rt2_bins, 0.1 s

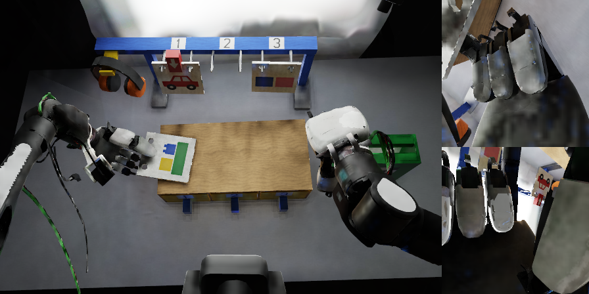R 344 -156 218, -7 38 -92, -100 1 8, 48, tips 39 111 70, 42 38 76, 26 76 4, 40 74 -8, 53 73 -26. L 427 207 97, 29 -95 -10, -2 10 -99, 5, tips 37 -88 67, 36 -57 68, 20 -73 12, 33 -72 -2, 47 -71 -16. Camera 145 -4 862, 35 6 -93, -1 -100 -7

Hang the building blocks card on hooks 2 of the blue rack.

0 127 123 130 128 127 127 114 128 128 128 128 128 128 128 128 128 128 128 128 128 128 128 128 128 128 128 128 128 255 128 128 128 128 128 128 128 128 128 128 128 128 128 128 128
